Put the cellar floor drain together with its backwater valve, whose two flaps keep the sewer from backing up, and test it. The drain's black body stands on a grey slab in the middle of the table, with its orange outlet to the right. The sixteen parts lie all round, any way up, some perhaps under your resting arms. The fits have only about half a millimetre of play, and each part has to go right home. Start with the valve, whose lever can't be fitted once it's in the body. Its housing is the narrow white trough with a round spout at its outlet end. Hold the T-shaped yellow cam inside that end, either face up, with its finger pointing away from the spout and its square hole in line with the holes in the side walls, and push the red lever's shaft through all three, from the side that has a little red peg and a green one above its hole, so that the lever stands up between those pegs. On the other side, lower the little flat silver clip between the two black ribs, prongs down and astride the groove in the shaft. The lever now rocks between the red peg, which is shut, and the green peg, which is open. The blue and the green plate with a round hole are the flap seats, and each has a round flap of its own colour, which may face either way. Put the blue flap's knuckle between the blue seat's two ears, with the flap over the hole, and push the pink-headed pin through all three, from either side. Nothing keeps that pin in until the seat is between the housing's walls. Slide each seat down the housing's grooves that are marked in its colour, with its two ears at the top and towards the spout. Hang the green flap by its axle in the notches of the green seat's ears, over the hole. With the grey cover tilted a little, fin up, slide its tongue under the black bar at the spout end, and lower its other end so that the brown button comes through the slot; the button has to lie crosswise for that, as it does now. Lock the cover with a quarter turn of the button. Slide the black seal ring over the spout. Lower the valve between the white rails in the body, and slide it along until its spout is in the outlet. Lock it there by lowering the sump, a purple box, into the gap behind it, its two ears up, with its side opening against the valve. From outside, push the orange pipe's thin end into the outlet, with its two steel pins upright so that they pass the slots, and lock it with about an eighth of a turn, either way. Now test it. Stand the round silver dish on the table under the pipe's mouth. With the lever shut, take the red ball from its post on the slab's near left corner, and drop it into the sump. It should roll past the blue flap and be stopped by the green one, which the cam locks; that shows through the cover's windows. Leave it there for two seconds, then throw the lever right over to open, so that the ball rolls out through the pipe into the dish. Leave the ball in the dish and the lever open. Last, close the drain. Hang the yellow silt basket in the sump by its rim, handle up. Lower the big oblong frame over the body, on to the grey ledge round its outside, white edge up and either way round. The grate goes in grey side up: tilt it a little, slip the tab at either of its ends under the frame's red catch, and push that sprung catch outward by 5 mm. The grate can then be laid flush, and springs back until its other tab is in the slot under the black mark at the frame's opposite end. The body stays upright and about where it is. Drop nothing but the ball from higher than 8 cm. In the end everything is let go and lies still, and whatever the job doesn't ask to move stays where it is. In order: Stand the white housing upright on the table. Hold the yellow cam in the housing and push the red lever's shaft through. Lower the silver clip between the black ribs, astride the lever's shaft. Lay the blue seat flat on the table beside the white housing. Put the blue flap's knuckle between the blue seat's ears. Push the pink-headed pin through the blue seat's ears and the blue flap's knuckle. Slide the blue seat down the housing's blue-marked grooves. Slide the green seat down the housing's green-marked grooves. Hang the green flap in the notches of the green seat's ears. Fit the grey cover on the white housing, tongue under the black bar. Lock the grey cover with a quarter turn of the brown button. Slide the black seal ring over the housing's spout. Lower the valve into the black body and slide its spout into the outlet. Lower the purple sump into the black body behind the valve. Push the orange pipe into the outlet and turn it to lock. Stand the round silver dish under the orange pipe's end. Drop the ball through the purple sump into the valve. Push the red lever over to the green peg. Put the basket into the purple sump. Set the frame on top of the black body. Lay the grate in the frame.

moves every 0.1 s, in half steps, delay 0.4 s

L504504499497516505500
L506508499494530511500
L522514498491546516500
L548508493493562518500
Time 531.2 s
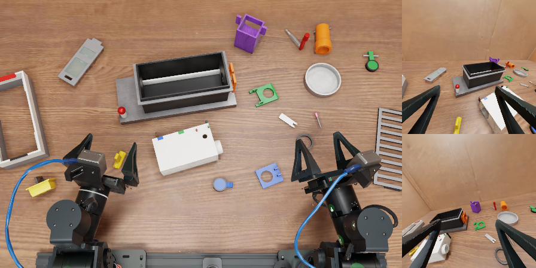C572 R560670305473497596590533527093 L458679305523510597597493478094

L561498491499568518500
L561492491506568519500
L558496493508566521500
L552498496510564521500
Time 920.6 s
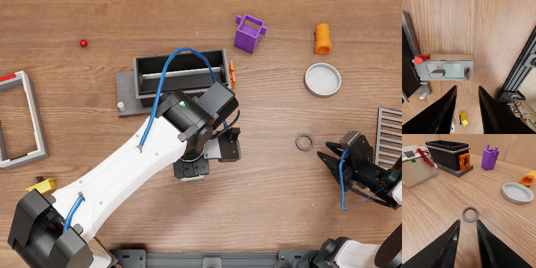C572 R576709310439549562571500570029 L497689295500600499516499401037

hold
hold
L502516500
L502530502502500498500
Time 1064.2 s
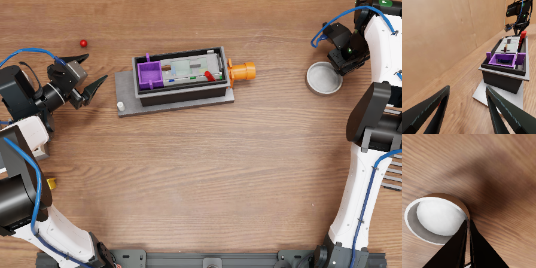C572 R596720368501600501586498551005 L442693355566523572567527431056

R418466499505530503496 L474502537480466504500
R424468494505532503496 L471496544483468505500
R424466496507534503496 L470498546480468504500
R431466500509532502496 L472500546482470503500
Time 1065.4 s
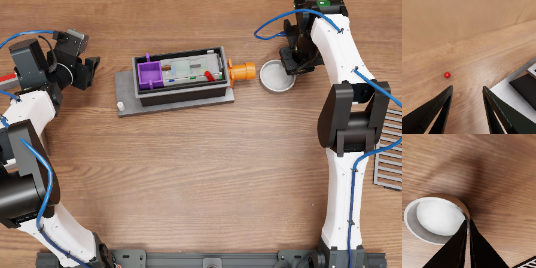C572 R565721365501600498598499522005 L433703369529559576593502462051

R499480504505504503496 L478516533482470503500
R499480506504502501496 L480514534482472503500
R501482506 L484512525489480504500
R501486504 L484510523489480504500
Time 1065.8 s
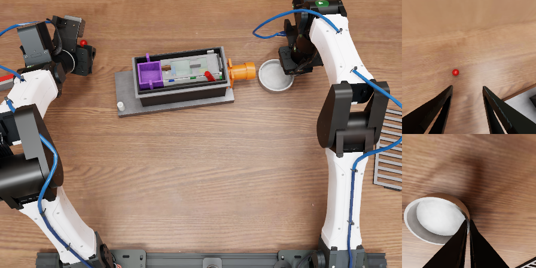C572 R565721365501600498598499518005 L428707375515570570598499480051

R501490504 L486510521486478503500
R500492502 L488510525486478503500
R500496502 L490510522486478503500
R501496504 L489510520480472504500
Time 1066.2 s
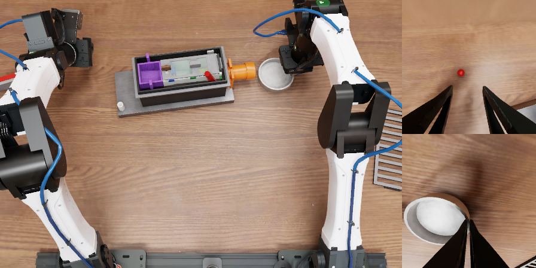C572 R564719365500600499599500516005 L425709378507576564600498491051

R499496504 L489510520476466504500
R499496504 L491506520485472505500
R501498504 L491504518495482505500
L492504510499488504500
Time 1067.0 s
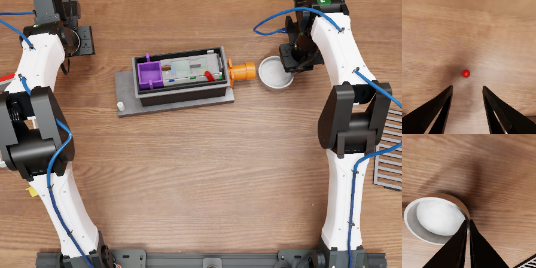C572 R564718366500600500599500516005 L424711382496587550599498511051

L502504502
L502500502
hold
hold
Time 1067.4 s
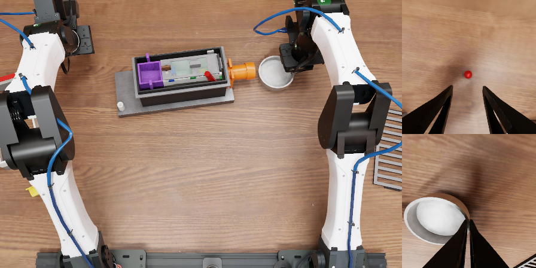C572 R564718366500600500599500516005 L423712382494587549599499514051

hold
hold
R492508499
R483514497500502498496
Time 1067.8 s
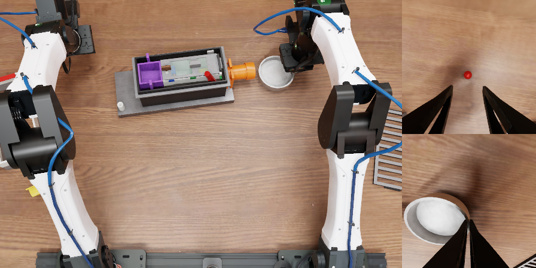C572 R564718366500600500599500516005 L423712382493587549599499514051

R474516493
R464516490
R459516485
R463518485
R475516486496504499496
R470518483
R465518484
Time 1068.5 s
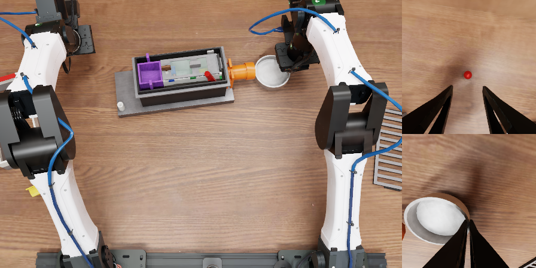C572 R562718366500600501599500516005 L423712382493587549599499514051

R458516483
R456516482494498503496
R458520483494498503496
R473522485
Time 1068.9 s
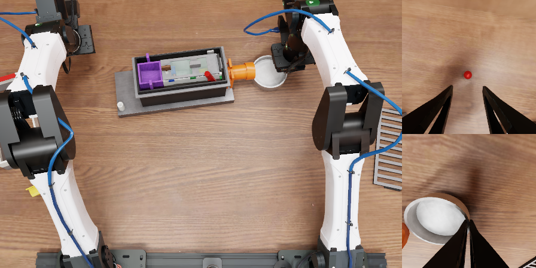C572 R560718366502600502599498515005 L423712382493587549599499514051

R485524486494504501496
R490524488494504501496
R489524486
R492524487
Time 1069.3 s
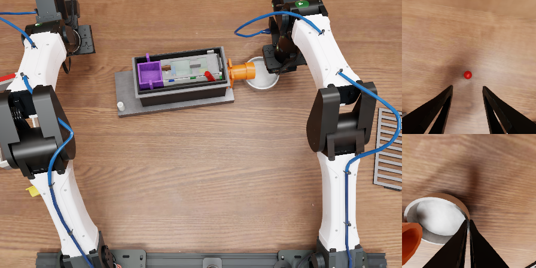C572 R554718365502600501599498517005 L423712382493587549599499514051

R491524485
R491524485
R491524485
R492518489
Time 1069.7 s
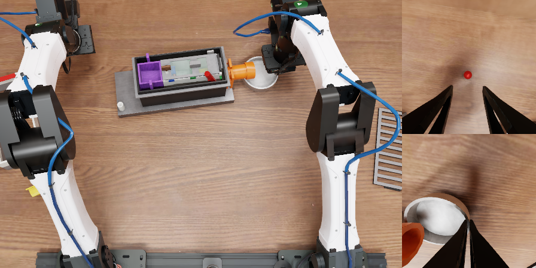C572 R554718365502600502599498516005 L423712382493587549599499514051

R495512493
R499510496
R501510496
R502506498
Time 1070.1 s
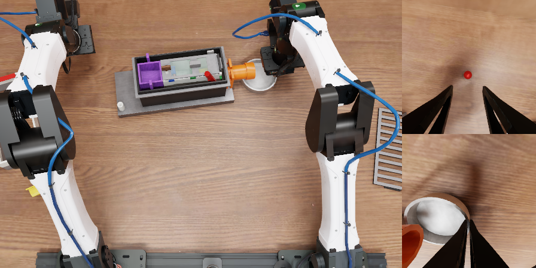C572 R553720364501600500599499515005 L423712382493587549599499514051

R502506498
R502504500
R502504500
R502504500
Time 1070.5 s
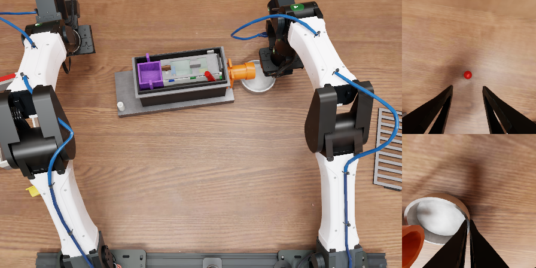C572 R552720364501600500599499515005 L423712382493587549599499514051

R502504500
R502504500
R502504500
R502504500
R502504500
R502504500
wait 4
R502504500500498500521
R502504500500498500521
R502504500500500500514
R502504498
hold
hold
hold
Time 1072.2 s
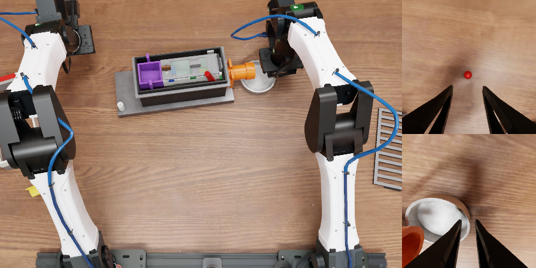C572 R552721364501600500599499515024 L423712382493587549599499514051

hold
hold
hold
L498514509
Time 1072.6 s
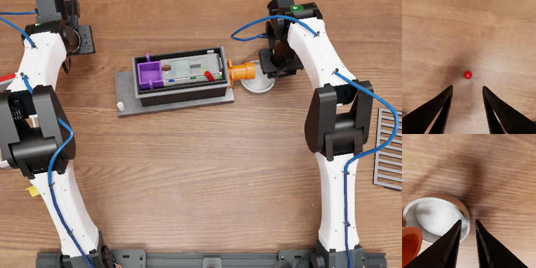C572 R552721364501600499599499515025 L423712382493587549599499514051

L495528515
L496526513
L495524515
L494514521
L494508521
L495510519
L497508519
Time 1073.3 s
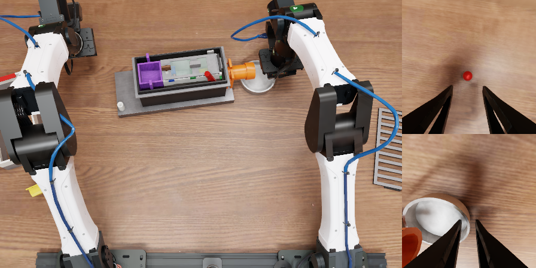C572 R552721364501600499599499515025 L423717383494588547599499514051

L498506521
L497508519
L497508519
L497508519
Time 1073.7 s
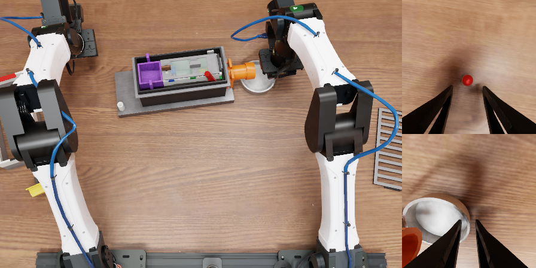C572 R552721364501600499599499515025 L423720385494588547599499514051

L499502516
L498502511
L497502507
L499502506
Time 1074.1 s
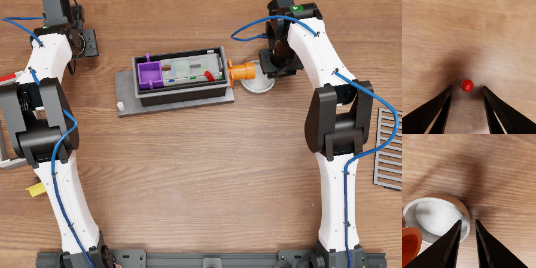C572 R552721364501600499599499515025 L422722386494588547599499514051

L499502506
L499502506
L499502504
hold
hold
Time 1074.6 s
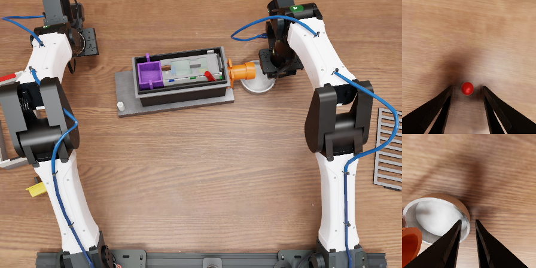C572 R552721364501600499599499515025 L422722387494587548599499514051

L500502500498500500460
L500502500498500500460
L500502498498500502472
L499502496498500502482
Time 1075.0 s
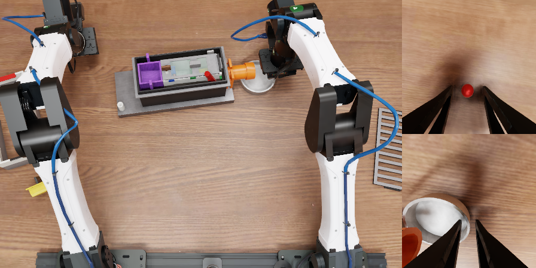C572 R552721364501600499599499515025 L422722388493587549599499514051

L499502496498500500482
L497502494498500500482
L497502496
L499502496
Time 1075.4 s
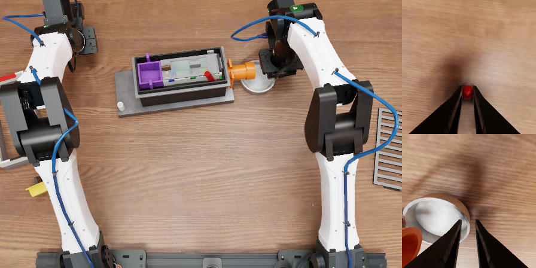C572 R552721364501600499599499515025 L422722389494587549599499514019

L501502496
L499502496
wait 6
R499490504 L501474508504500501490
R499482508504500501500 L500444520511500502490
R501478514506500501500 L497428529515500503490
R499464516508500501500 L507404525514500501490
R497452519509500502500 L518380519513500502490
R498444523511500502500 L525366516514500499490
R493424495508498501500 L552340515518500499490
R494438491506498501500 L545350522524500500490
